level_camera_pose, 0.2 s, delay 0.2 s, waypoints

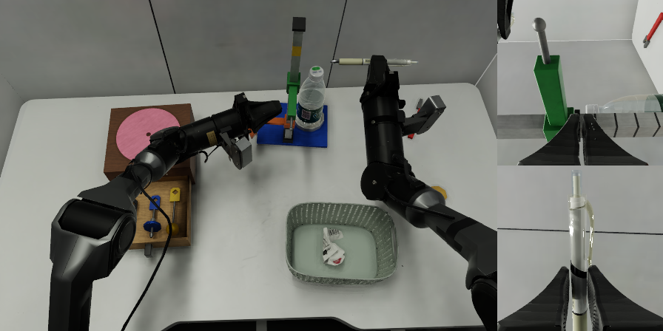R 207 569 506, 4 -11 99, 0 99 11, 10. L 33 686 505, 92 0 39, -1 100 3, 0. Camera 880, -3 88 48, 100 3 0
R552642377504489599500599511010 L508672376592500539499600503000

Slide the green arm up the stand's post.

R550642381504488599502599511000 L512673378592501539499600501000
